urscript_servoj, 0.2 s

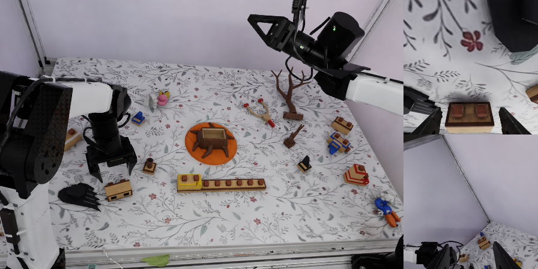R joints 33 116 96 28 -29 34, 479 -26 380, 51 85 14, 78 -38 -50, 53. L joints -16 110 70 -62 8 -34, 271 295 34, -22 -9 -97, 31 -95 2, 68. Camera -122 206 699, 62 -18 -77, -10 -98 15
servoj([0.5704, 2.0202, 1.6679, 0.4974, -0.5040, 0.6010]) # right
rq_move(114) # right
servoj([-0.2823, 1.9174, 1.2177, -1.0758, 0.1455, -0.5852]) # left
rq_move(73) # left

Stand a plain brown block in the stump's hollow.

rq_move(112) # right
servoj([-0.2996, 1.9519, 1.1825, -1.0426, 0.1426, -0.5863]) # left
